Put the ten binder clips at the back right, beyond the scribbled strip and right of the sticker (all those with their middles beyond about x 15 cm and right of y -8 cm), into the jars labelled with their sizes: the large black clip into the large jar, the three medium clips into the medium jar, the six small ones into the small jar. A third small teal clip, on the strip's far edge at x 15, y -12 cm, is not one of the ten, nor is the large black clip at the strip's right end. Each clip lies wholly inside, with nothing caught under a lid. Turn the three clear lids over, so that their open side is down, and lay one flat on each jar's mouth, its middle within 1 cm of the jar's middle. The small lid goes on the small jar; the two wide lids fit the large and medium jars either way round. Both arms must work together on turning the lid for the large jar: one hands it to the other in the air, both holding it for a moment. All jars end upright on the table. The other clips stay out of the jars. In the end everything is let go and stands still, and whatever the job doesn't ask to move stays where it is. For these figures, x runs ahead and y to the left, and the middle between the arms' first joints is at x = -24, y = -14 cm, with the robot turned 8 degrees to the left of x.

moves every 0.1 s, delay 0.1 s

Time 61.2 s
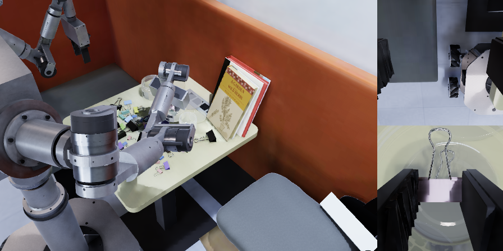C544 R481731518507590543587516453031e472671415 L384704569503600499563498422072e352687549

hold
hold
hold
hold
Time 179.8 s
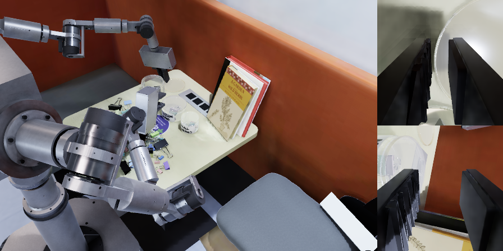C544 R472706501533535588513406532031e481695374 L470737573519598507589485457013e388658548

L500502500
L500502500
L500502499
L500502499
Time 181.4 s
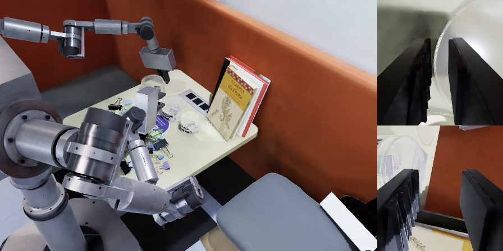C544 R472706501533535588513406532031e481695374 L471739573520598507589485456013e388658547

hold
L500499500500500500488
L500500500500500500488
hold
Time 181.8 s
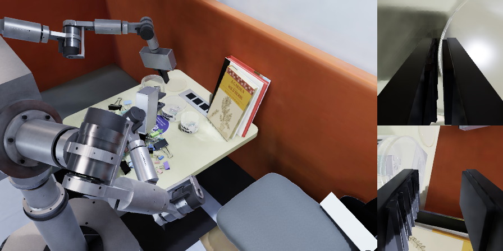C544 R472706501533535588513406532031e481695374 L471739573520598507589485457004e388658547

hold
hold
L503493503
L506486507
L505482506
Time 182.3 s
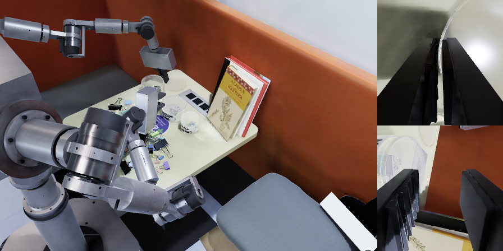C544 R472706501533535588513406532031e481695374 L471738574519598507589486457004e389657548

L504480503
L502476502
L501471501
L501470501
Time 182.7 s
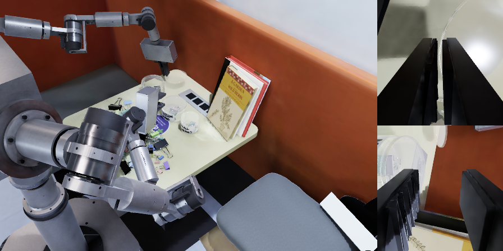C544 R472706501533535588513406532031e481695374 L472730575519598507589486456004e390654549

L502470501
L502483501
L501496500
hold
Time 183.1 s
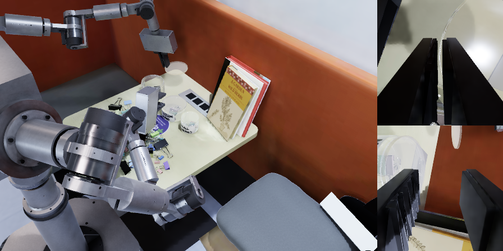C544 R472706501533535588513406532031e481695374 L472719576519598507589486456004e390651552

hold
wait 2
L501498497499499500498e501499499
L501496490498497500498e502499498
L501493480496494501498e502500497
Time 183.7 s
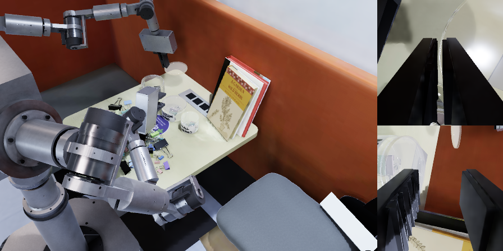C544 R472706501533535588513406532031e481695374 L472719575519598507590485458004e390651552

L502489470495492501498e504499495
L501486463494490501498e504500494
L499484459493489502498e505499493
L497482457493488503498e506498492
